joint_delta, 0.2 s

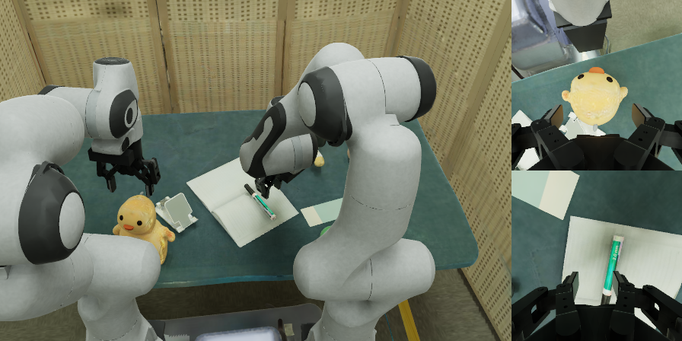R joints 4 8 14 -149 1 161 105, 440 -93 82, 8 7 -99, -74 67 -1, 44. L joints -4 -40 3 -161 3 111 141, 276 250 240, -17 2 -99, 17 99 -1, 85. Camera -497 -57 1077, 71 1 -70, 2 -100 1

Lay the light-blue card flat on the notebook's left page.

R475487505493521488403540 L509480511519512458514500
